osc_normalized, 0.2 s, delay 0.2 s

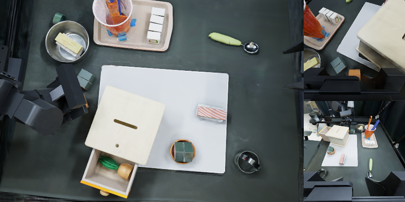R 39 -273 178, 0 76 -65, 100 0 0, 74. L -48 220 32, 26 -52 -81, -90 -43 -2, 58. Camera -118 4 705, 13 2 -99, 7 -100 -1

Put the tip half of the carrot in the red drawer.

[0.000, 0.000, 0.000, 0.000, 0.000, 0.000, -0.99, 0.000, 0.000, 0.000, 0.000, 0.000, 0.000, -0.62]
